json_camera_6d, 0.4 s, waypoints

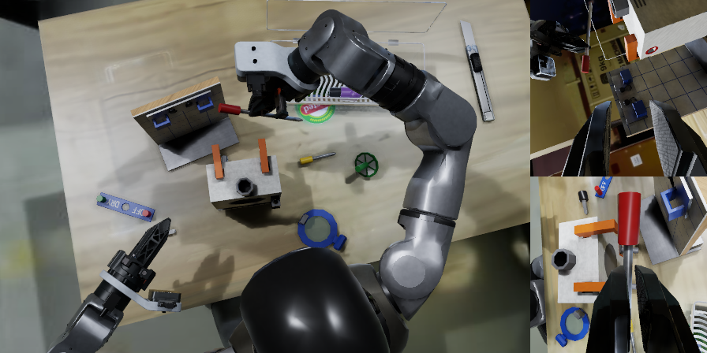R -16 -97 750, -60 41 69, -10 -89 44, 5. L -146 75 760, 53 -79 30, -34 13 93, 26. Camera 931, 0 -17 -99
{"right": {"position": [-0.016, -0.097, 0.750], "rotation": [-0.793, -0.197, -0.577, -0.099, -0.892, 0.441], "gripper": 0.005}, "left": {"position": [-0.146, 0.075, 0.760], "rotation": [0.776, 0.599, 0.197, -0.335, 0.127, 0.934], "gripper": 0.026}}

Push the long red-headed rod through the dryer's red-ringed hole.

{"right": {"position": [-0.068, -0.027, 0.711], "rotation": [-0.562, -0.362, -0.744, -0.309, -0.742, 0.595], "gripper": 0.000}, "left": {"position": [-0.121, 0.082, 0.748], "rotation": [0.544, 0.615, 0.571, -0.543, -0.260, 0.798], "gripper": 0.026}}
